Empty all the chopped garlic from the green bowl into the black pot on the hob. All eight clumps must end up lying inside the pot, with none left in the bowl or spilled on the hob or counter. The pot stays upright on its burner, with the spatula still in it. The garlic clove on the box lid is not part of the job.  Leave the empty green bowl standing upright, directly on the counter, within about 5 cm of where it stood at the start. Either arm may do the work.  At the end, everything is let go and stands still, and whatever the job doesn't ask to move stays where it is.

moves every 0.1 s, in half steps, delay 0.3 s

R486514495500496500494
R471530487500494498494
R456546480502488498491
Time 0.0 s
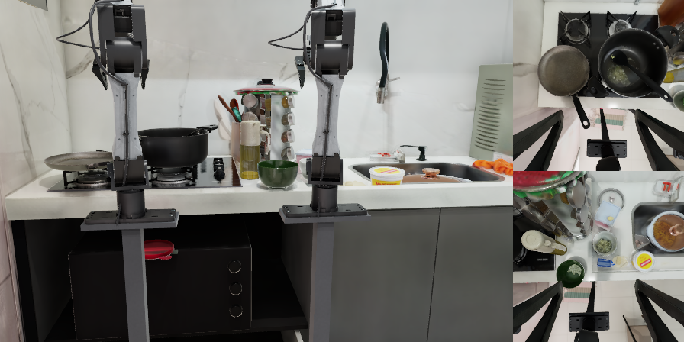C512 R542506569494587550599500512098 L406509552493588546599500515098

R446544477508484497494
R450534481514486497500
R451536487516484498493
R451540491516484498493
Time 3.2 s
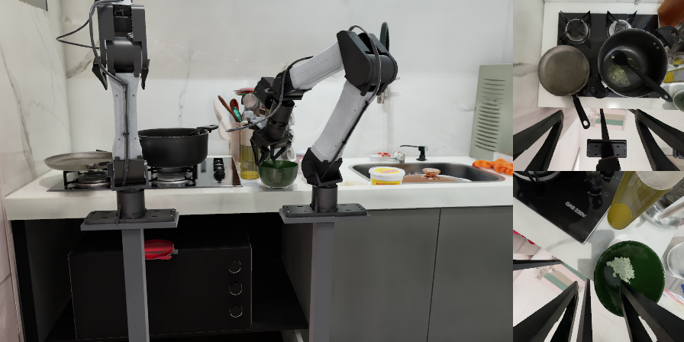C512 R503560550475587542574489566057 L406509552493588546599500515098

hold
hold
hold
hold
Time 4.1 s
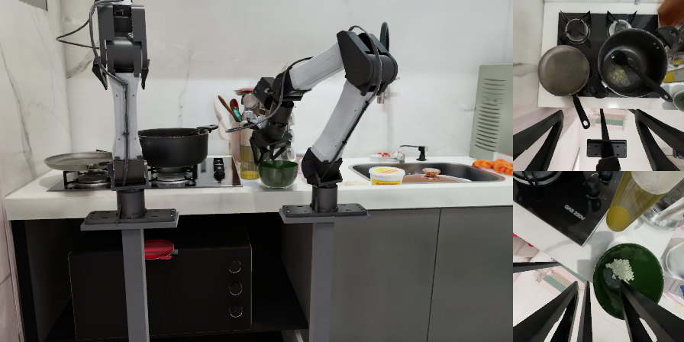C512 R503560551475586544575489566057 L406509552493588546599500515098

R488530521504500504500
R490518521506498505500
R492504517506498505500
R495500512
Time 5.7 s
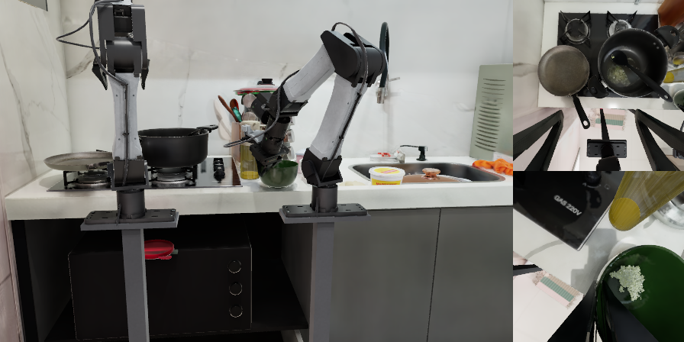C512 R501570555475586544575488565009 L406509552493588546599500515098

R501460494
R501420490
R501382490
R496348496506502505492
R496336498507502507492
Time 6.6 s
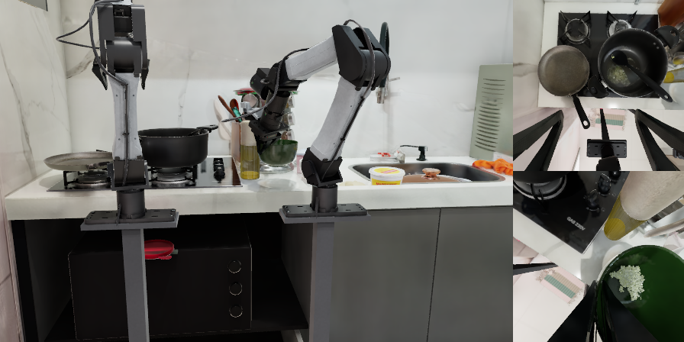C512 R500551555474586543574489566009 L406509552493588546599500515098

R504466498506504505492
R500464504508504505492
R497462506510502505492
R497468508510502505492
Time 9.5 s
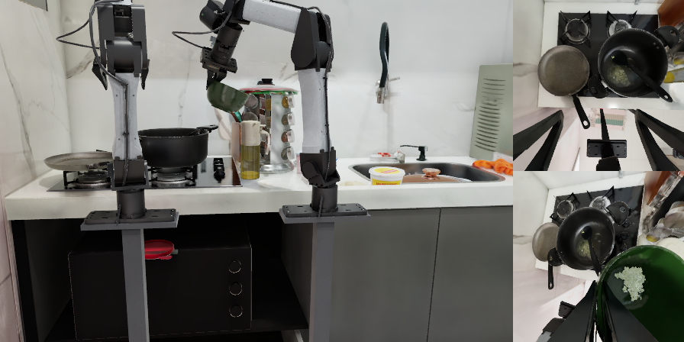C512 R461508565461582542592531526009 L406509552493588546599500515098

R409498525482512538492
R401494530484514543492
R409492529488510541492
R402492535489510547492
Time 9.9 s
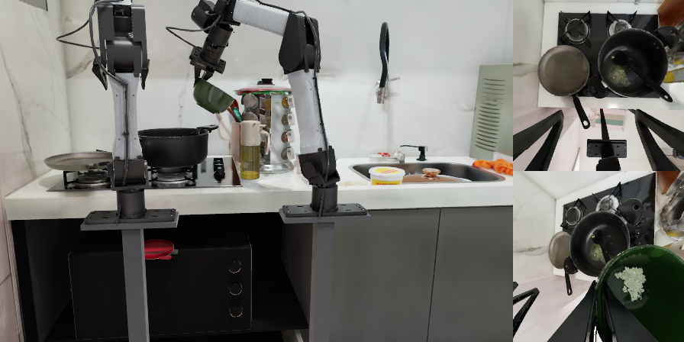C512 R452507569455580539589543515009 L406509552493588546599500515098

R400490538489512551492
R393496546490514557492
R393510550488514559492
R399520548490512561492
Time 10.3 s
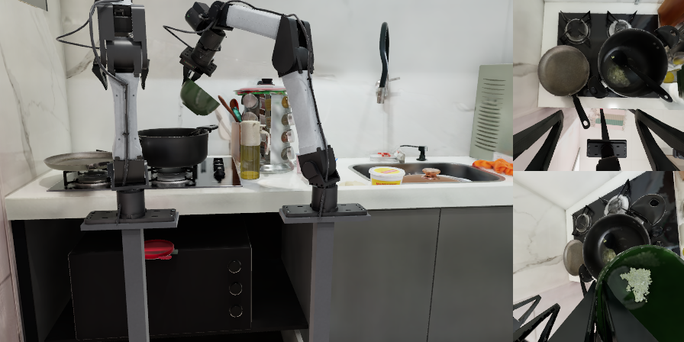C512 R443506574446574541582557505009 L406509552493588546599500515098

R405516547492512563492
R415508544496510566492
R425492543499510570492
R436484538503508573492
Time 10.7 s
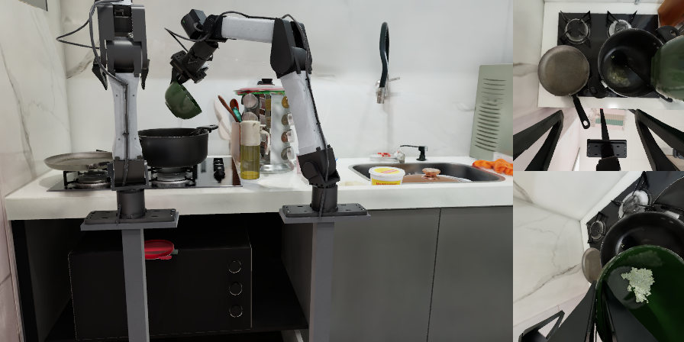C512 R432509580436562545567574493009 L406509552493588546599500515098

R447474531507508575492
R459462524510506577492
R470448519514506582492
R485432515516506584492
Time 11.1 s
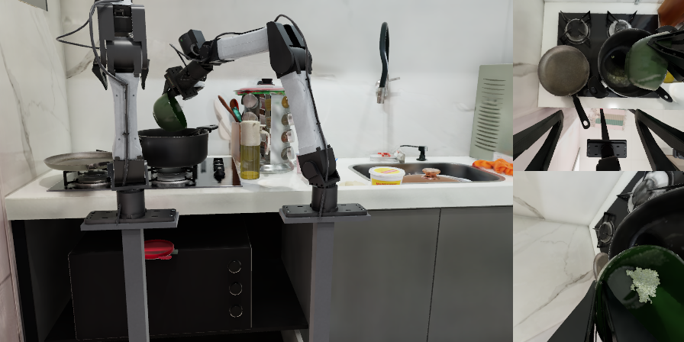C512 R425517585429549550549586485009 L406509552493588546599500515098

R493422509520506584492
R508412505522504585492
R518408502522504581492
R520410500521502570492
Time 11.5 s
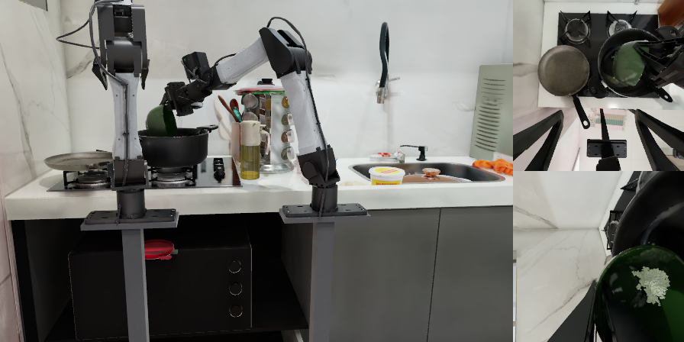C512 R422525588423532555526595481009 L406509552493588546599500515098

R522414500520502560492
R524424500521500554492
R528438499517500548492
R530454499516500544492
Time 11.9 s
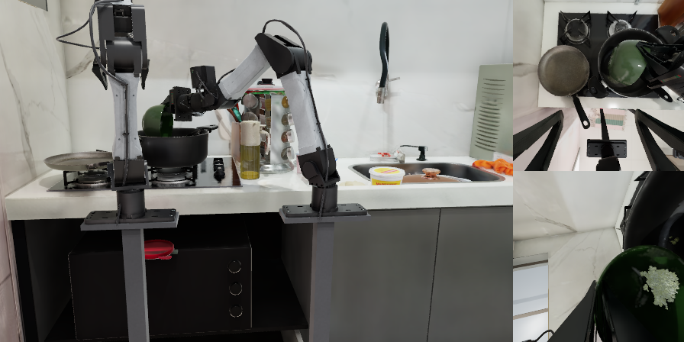C512 R423523588420510559500599484009 L406509552493588546599500515098

R528462499514500540492
R524468498513498535492
R518476498511498527492
R514482497510498521492
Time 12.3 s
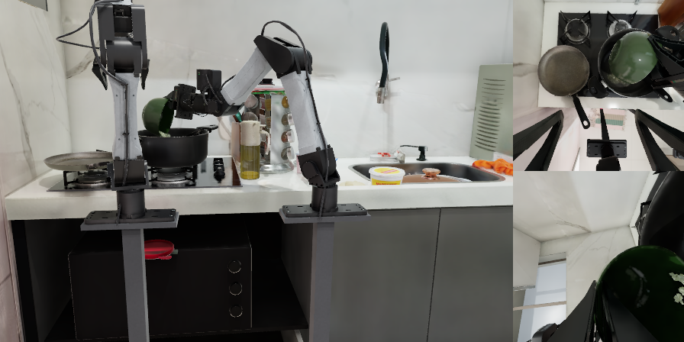C512 R426518588420495560485598488009 L406509552493588546599500515098

R512486497508498517492
R512490497507496515492
R510494497507496513492
R508494497507496511492
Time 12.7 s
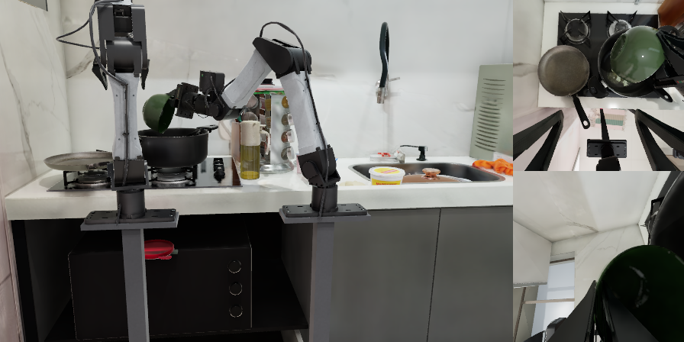C512 R427515588422487561477597490009 L406509552493588546599500515098

R504486496507496511492
R501476492509496511492
R501470490509496509492
R499478492507496507492
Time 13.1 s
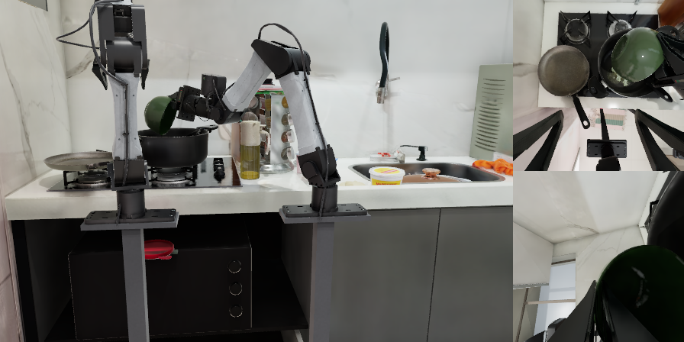C512 R429518589422486562475596490009 L406509552493588546599500515098

R499490494
R498496496
hold
hold
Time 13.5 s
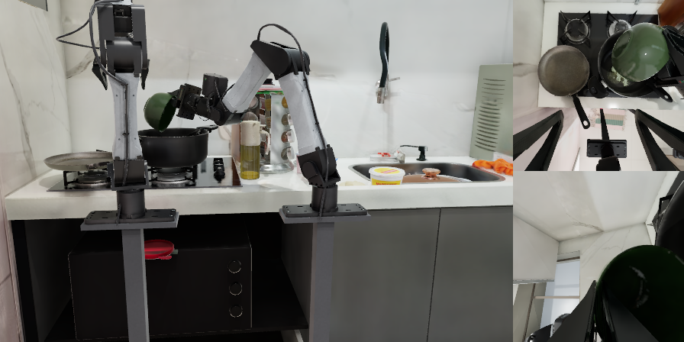C512 R429515588422480560471595493009 L406509552493588546599500515098

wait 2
R498488496504496484492
R495474489507492473492
R504458478512490459492
R519424466519488454492
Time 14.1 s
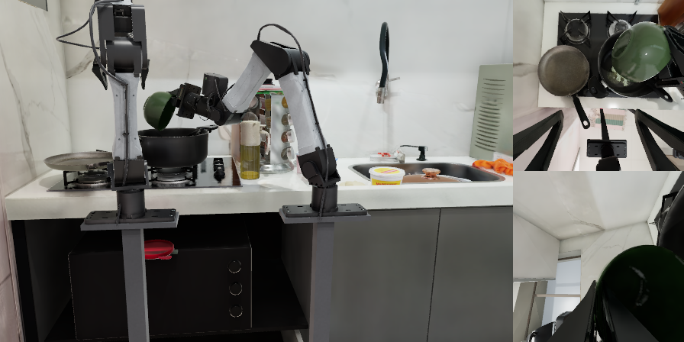C512 R429514588422480559470595494009 L406509552493588546599500515098

R541394454527484454492
R554386445531482455492
R564408442529482455492
R570440441523484450492
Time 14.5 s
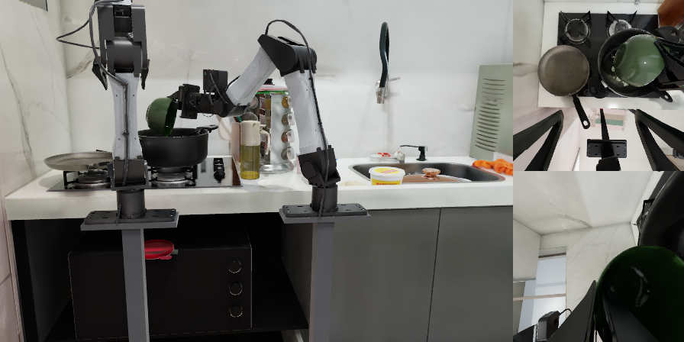C512 R429516585416496554490599493009 L406509552493588546599500515098

R555472451516486455492
R561486452512486455492
R569488451514486455492
R569482451514488459492
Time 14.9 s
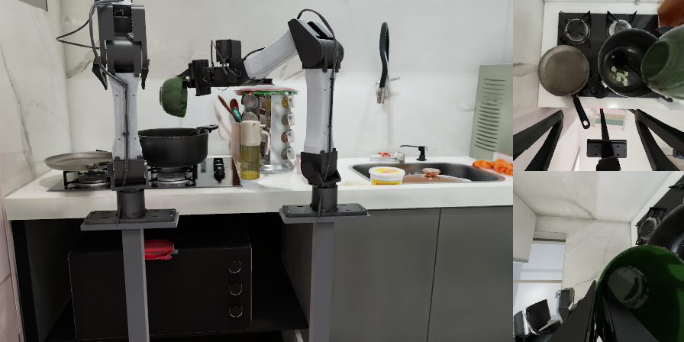C512 R439501578412504548508600506009 L406509552493588546599500515098

R578472447518486462492
R582472444520484462492
R580480446518484464492
R584494446518484462492
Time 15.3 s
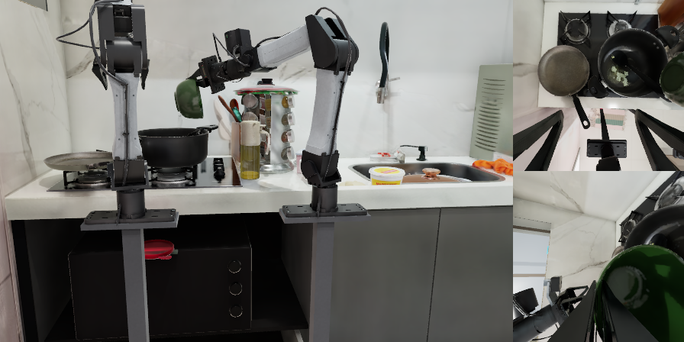C512 R448503573413521544527596510009 L406509552493588546599500515098

R586504444518482460492
R580508448516482461492
R582514446516480459492
R582520444516480459492
